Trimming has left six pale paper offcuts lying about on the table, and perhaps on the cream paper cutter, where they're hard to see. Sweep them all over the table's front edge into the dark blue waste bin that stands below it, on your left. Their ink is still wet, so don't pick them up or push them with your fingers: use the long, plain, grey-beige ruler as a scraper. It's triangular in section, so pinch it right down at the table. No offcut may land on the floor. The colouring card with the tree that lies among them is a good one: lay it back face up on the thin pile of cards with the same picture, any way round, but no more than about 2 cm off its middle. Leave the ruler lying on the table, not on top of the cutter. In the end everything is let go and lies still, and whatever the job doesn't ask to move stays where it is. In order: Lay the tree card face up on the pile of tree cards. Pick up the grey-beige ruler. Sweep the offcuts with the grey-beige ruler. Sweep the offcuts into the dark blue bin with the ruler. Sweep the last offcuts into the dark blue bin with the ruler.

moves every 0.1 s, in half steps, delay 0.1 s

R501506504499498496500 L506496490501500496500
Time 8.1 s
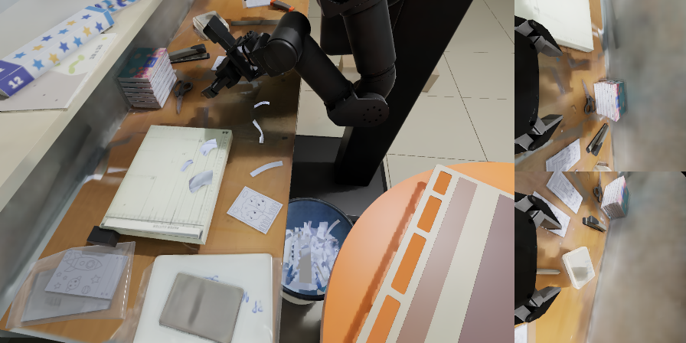C556 R466618553417556495490495599107e580614530 L448623415423559524529499596107e558617382

R503510505496498493500 L511492480500500492500
R506518513493496487500 L518478460498496486500
R507526517491494482500 L528470443499496480500
R504516515495498489500 L516478444496494485500e438470384
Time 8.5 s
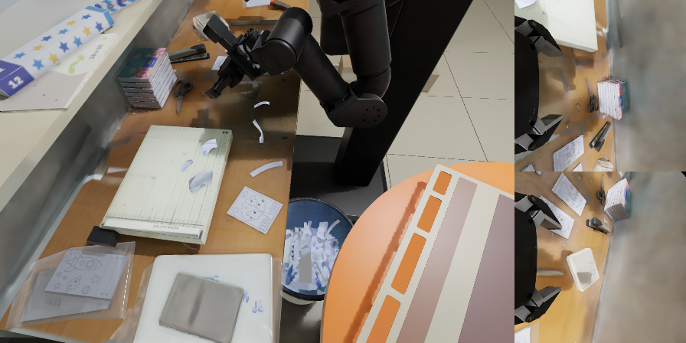C556 R467622554422562490487500599107e579613534 L452622413427563525530496595107e554617380

R500504508499500496500 L516478450498496484500e449464385
R504514509493498489500e492488533 L530464432496494478500e456438358
R508526514487494483500e484484550 L543458418495492472500e472402332
R510528528489496480500 L553456411493490467500e487374326
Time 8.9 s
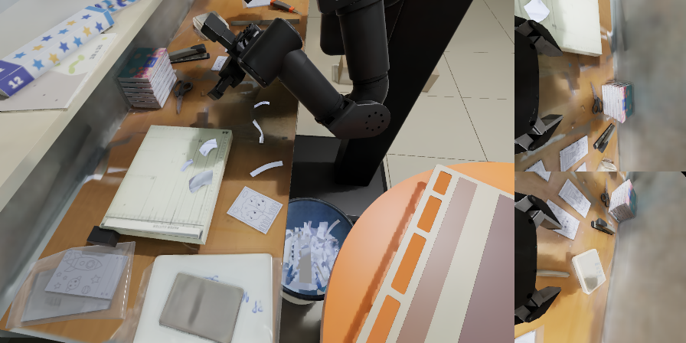C556 R468625556428567485485506599107e577611540 L455620408432569524529495596107e549611364

R505518517493498487500 L543472429493490473500e496392369
R504516514493498487500 L543478437489492476500e504396400
R507524513487498483500 L548480448489494476500
R507526519485498481500 L548478448490494478500
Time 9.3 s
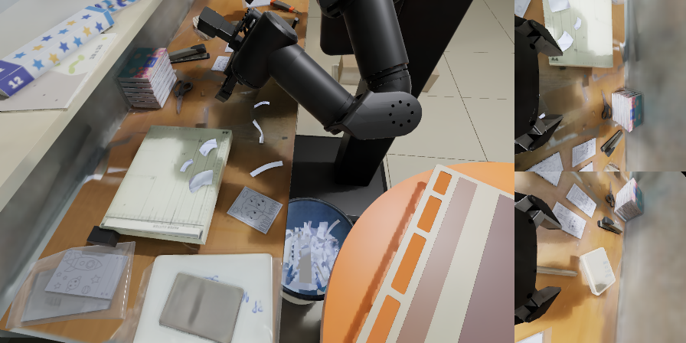C556 R470630560436574478485515598107e573608548 L464613396444581518523494597107e548593341

R504516514489498489500 L530486465492496486500
R504514514492500492500 L530484463492496486500e514432465
R507518511489498489500 L545478457492496479500e519418464
R507520513488498487500 L547476450490496480500
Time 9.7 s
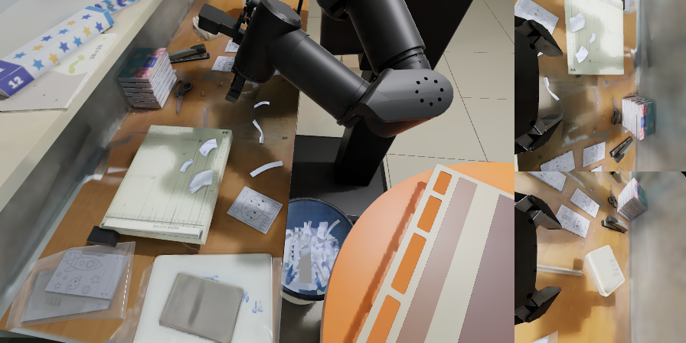C556 R471634562443577471485525596107e570606553 L472609389455588513520496598107e551579333

R503514510492500492500 L531486463492496486500
R501510504495500495500 L523488471495496489500e515450486
R501506502495500495500 L526486474495498489500e515444486
R501504504 L524488473493498489500
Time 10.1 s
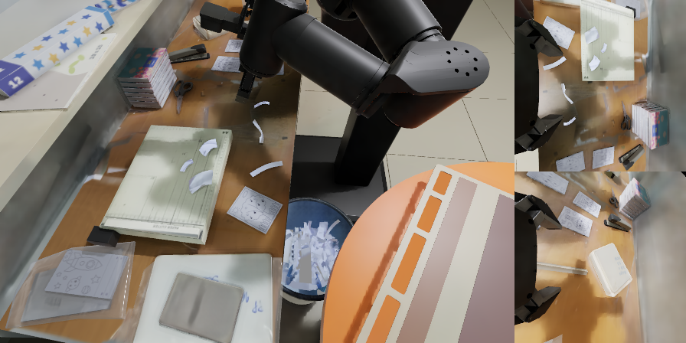C556 R472637564448579467487531594107e569604556 L479605382464593509517497599107e554569330

R501502502 L519492478496498491500
R500502500498500499500 L514492484498498492500
R500504500e501490512 L511494487498498494500e509458494
R501502502e503490512 L509496487497500495500e509454494
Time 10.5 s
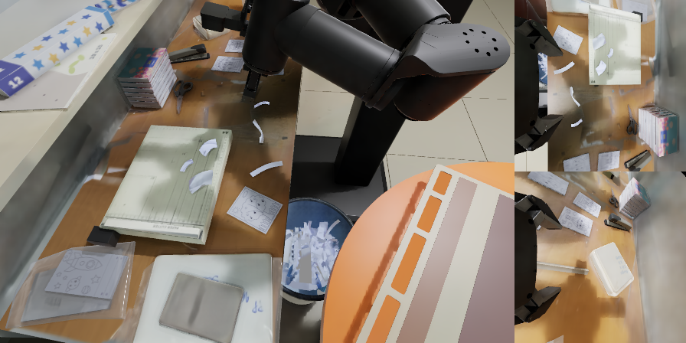C556 R472637564449579465487533594107e568603557 L483603378470595506515498599107e556563328

R504500507 L511496487495500495500
L510496491498500494500
L510496491
L508496490497498497500e510462497
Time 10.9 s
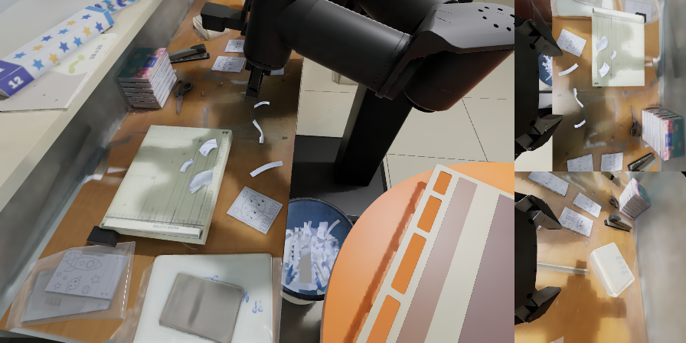C556 R472638564449579465487533593107e568602558 L485602376473596505516499599107e557557328

L504498493e508464498
L503500495
hold
hold
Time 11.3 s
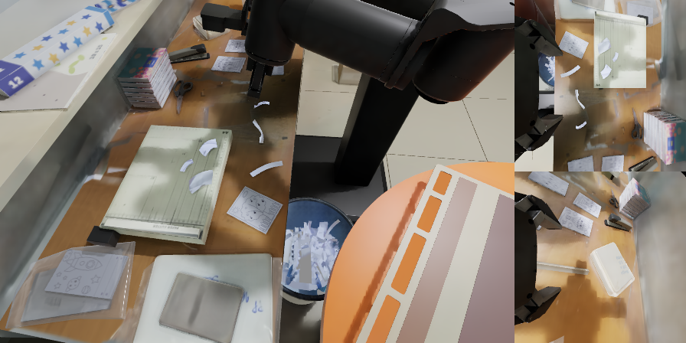C556 R472638564449579465487533593107e568603558 L486602375474597504514500599107e558553327

hold
R492500502502502499495 L500508494500502500500
R485502504506504498495 L498516486499504498500
R464506505512508497482 L498532469500506494500
R452508506518510497484 L497544457500510494500e498502501
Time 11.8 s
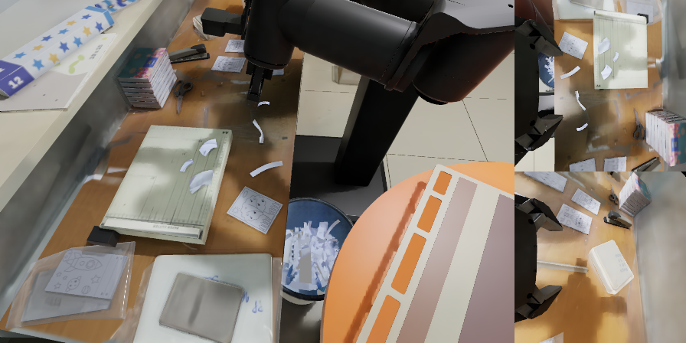C556 R470638565449581469490530595101e566602559 L486605373475597504517501599107e558554328

R451504511518510497471 L497550451500510494500e498506501
R454504514518512497479 L499552449498508492500
R457504509516510498488 L498548453498508492500
R460504506514508498483 L496548455500510492500
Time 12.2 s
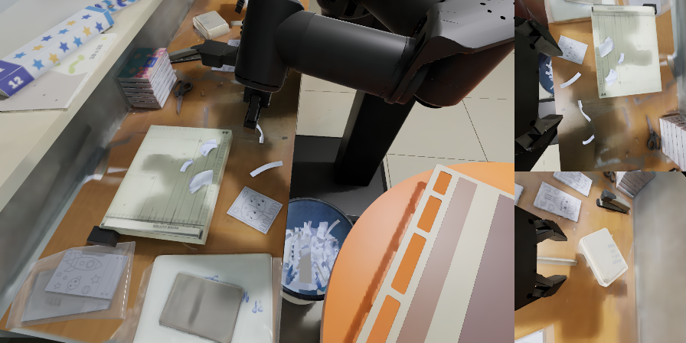C556 R461640568449585485499517599071e559600562 L485615363480598504525501597107e558556328

R462504506512508499485 L494550454500510492500
R464504503512508497490 L495548456500508494500e494504500
R473504499508506498492 L495546456498510494500
R481502499504502499494 L498548453497512495500
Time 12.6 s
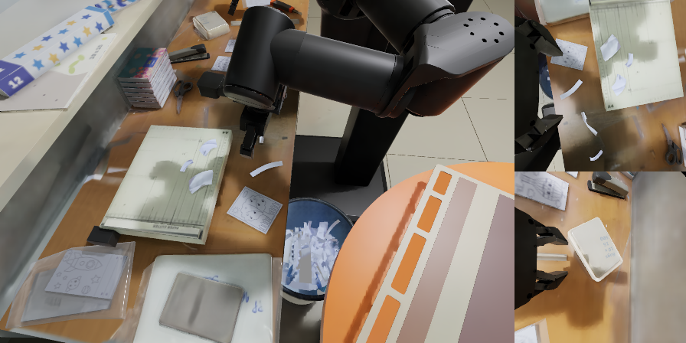C556 R454641569450586497505507600055e552600563 L484626353486599505531500595107e556560328

R485502500504502499500e490490509 L501550458498510492500
R491502498e498486515 L504550460498510492500
L503554458498512492500e494448491
L508554459497512490500e482444488
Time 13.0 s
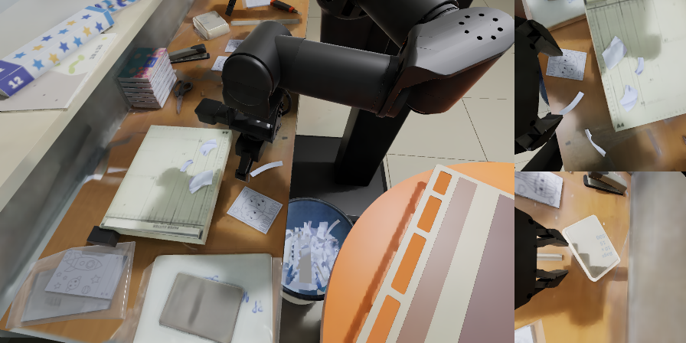C556 R451641569450586499507505600051e550598564 L483635343489599504539500592107e555558327

L511554447495510489500
Re510476522 L508552450496508491500
Re513470527 L508550459497508490500
R506504507 L507534473498506492500
